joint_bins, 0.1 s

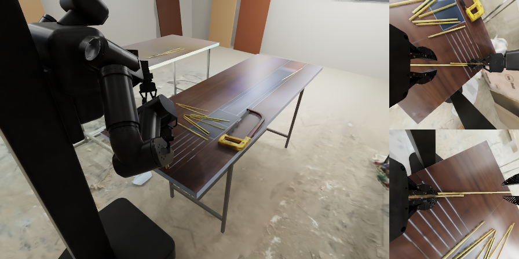R joints 32 -42 15 -150 11 68 37, 211 -167 25, 24 37 -90, 84 -55 -1, 6. L joints -44 38 -64 -118 -13 35 -83, 318 16 113, -24 -37 -90, -84 54 0, 30. Camera -363 -824 714, 65 52 -56, 63 -78 0

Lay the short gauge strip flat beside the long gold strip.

128 128 128 128 128 128 128 0 128 128 128 128 128 128 128 74
